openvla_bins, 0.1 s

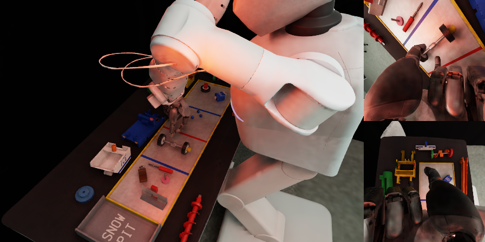R 36 -285 1133, 25 -17 95, 84 -44 -31, 47, tips -57 -65 199, -55 -124 200, -28 -77 96, -8 -81 90, 9 -89 81. L -33 44 951, -34 86 37, 39 -23 89, 36, tips -54 70 196, -53 116 196, -29 79 95, -10 81 92, 9 88 82. Camera 765, 0 -73 -68

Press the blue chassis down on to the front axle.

128 128 128 128 128 128 127 128 128 128 128 128 128 128 128 128 128 128 128 128 128 128 125 126 132 133 128 128 103 128 128 128 128 128 128 128 128 128 128 128 128 128 128 128
